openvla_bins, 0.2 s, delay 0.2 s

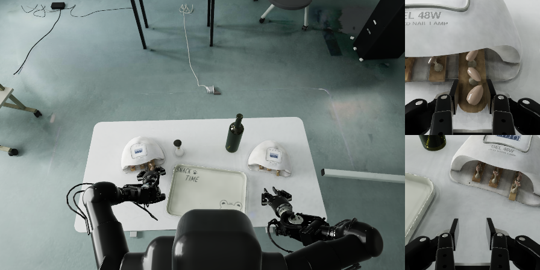R 317 261 1176, -12 -31 94, 99 -15 7, 39. L -259 171 1276, -17 -26 95, 97 -22 11, 35. Camera 1235, 0 -47 -88

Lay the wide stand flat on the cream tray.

128 128 128 128 128 128 117 128 155 108 128 141 153 67
